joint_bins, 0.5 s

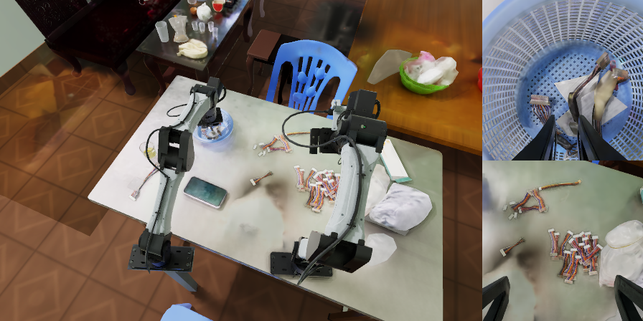R joints -13 76 98 -83 -6 -11, 273 -275 311, 49 -1 -87, -1 -100 1, 97. L joints -14 148 140 -70 -7 -29, 533 124 44, 22 8 -97, 29 -96 -2, 22. Camera -187 -35 956, 52 2 -85, 5 -100 1

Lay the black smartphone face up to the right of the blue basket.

128 128 128 128 128 128 255 128 81 56 147 142 198 87
